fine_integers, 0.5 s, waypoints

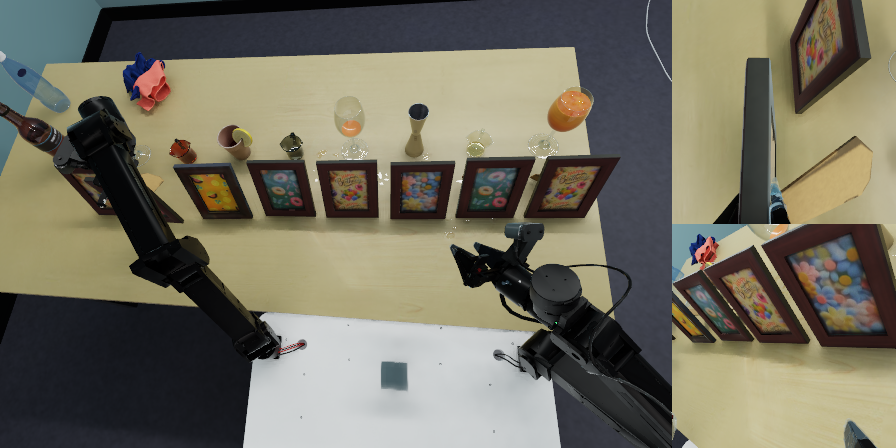R 189 -133 224, 68 64 -37, 26 -68 -69, 76. L 324 616 245, -5 61 -79, 99 -8 -13, 13. Camera -14 11 943, 33 14 -93, 5 -99 -13
18869,-13347,22361,-20894,835,-9950,7563,32419,61568,24517,-19265,-16936,-5216,1269

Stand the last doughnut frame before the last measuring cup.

18874,-13353,22360,-20890,837,-9941,7510,36073,62213,20179,-18279,-16766,-4360,0
